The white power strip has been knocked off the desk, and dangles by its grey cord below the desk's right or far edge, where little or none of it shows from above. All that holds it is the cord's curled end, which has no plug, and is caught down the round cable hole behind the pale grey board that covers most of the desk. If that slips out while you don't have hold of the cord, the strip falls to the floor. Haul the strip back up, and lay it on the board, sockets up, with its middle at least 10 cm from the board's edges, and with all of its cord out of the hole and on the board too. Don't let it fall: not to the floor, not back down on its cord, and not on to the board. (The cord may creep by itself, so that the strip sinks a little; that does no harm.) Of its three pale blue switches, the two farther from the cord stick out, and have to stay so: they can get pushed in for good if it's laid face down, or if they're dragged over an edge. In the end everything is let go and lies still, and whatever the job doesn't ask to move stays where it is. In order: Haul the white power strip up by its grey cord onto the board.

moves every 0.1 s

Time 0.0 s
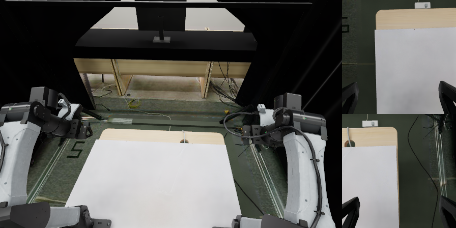C546 R584633344502589545600500496098 L405632352505588548600499491099

R494507506
R487514512498500500500
R480522520498500500491
R478523527499501500491
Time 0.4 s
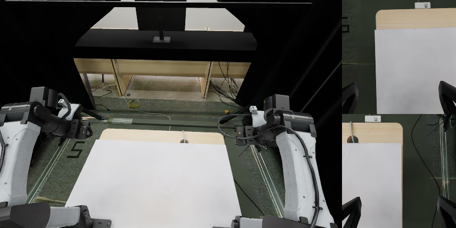C546 R578639347499591541600501500092 L405632352505588548600499491099

R479525531499503500495
R488517525501504499500
R488516525501504499494
R486518526502504499494
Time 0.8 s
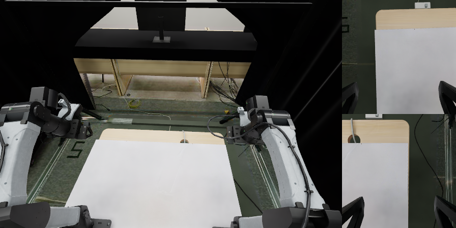C546 R572646353499592538600501500086 L405632352505588548600499491099

R479523530501503499500
R484519524500503499500
R485518526500504499493
R485518527501504499493
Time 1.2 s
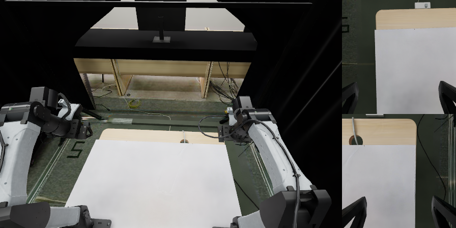C546 R566654359499594535600501500079 L405632352505588548600499491099

R479523530501503499500
R484518524
R484519524501503500494
R483519525501503500494
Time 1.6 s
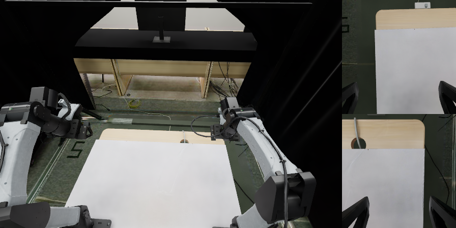C546 R561660365499594533600501499075 L405632352505588548600499491099

R478524529500502500500
R483518524
R483516526501502499494
R481513529502503499494
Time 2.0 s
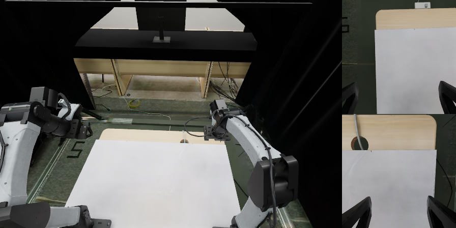C546 R554670371499596528600501499068 L405632352505588548600499491099

R476517533502502499500
R481513526
R482514525502502500493
R481513527502503500493
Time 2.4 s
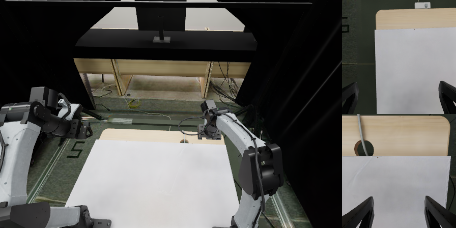C546 R548677377499597526600501499062 L405632352505588548600499491099

R476517533502502500500
R480515526
R481517524501501499494
R480516526501502499494
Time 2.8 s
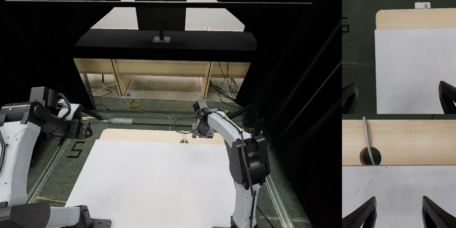C546 R542683382499597524600501499057 L405632352505588548600499491099

R475519532501502500500
R481517524
R481519521499501499494
R481518521499502499494
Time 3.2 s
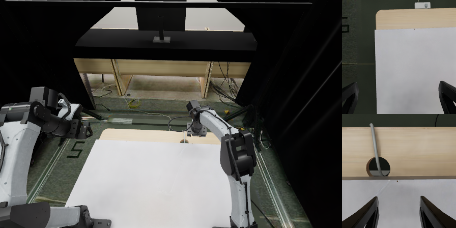C546 R535690391499597523600502499050 L405632352505588548600499491099

R479517524
R481520517498501499500
R485518510496501498495
R489514509497501499495
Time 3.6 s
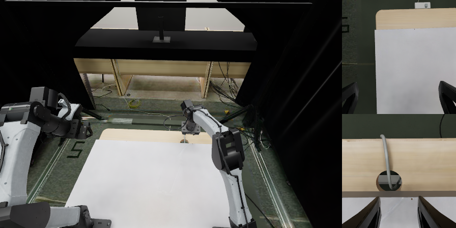C546 R529696398498597523600502499045 L405632352505588548600499491099

R491511507
R492510504
R492509503
R492509503497501499500
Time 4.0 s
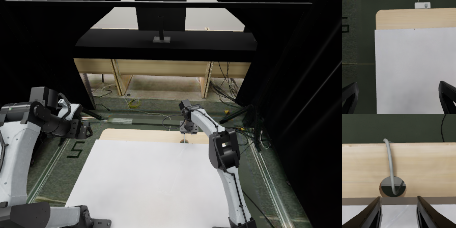C546 R527698400498597522600502498044 L405632352505588548600499491099

R492509503497500499500
R493510503497500499500
R494510500497500498500
R495508498497500498500
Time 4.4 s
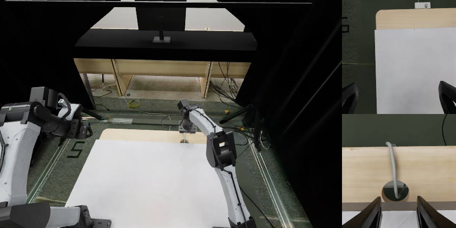C546 R526699402498598522600502498044 L405632352505588548600499491099

R495506497
R497504497
R498504498
R498504499
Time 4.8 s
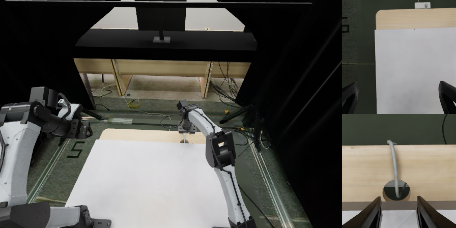C546 R525700401498598521600502499044 L405632352505588548600499491099

R498504499
R499504498
R500503498
hold
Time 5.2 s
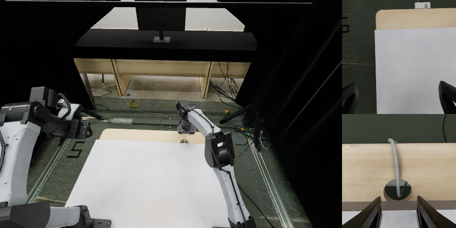C546 R524701401499598520600501498044 L405632352505588548600499491099

hold
hold
hold
hold
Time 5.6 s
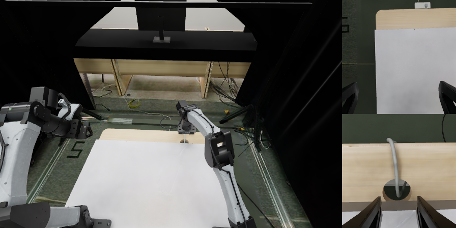C546 R525701401500598520600501498044 L405632352505588548600499491099

hold
R499509498497500501491
R498517496493500501491
R497529492489500501480
R497535488486500502485
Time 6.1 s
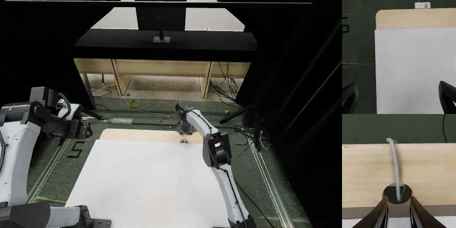C546 R524706401500599515600500498024 L405632352505588548600499491099

R498531485486500502492
R499524487488501503500
R499517490491501503500
R499513493494501503500
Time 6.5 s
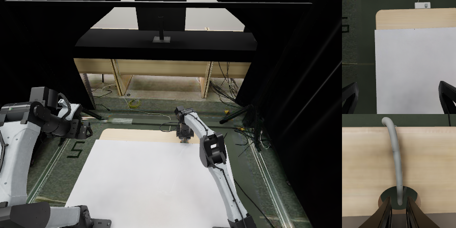C546 R524715398500600506600500498020 L405632352505588548600499491099

R499512494495500503500
R500512495496500503500
R500512496497500502500
R500512496497500502500
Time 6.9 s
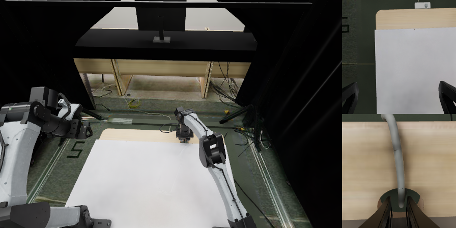C546 R523716398500600504600500498020 L405632352505588548600499491099

R500515496498500502500
R501517496497501502500
R501518496497501502500
R501518496497501502500
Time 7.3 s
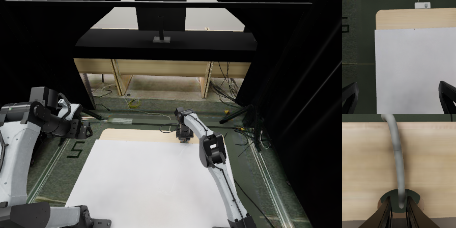C546 R523717398500600504600500498020 L405632352505588548600499491099

R501518496497500502500
R500518496497500502500
R500518496497500502500
R500518496497500502500
R501518496497500502500
R501518496497500502500
R501518496497500502500
R500518496497500502500
R500518496497500502500
R500518496497500502500
R500518496497500502500
R501518496497500502500
R502507495496500502494
R502496494495500502494
